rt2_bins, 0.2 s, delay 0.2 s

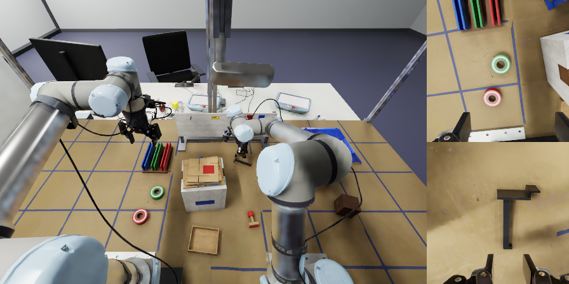R 606 -189 98, -8 -27 -96, 93 -36 3, 35. L 424 269 384, -7 5 -100, -14 -99 -4, 87. Camera -70 -12 926, 68 1 -73, 0 -100 0

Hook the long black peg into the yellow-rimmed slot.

0 129 128 112 130 128 129 152 128 128 128 128 128 128 1
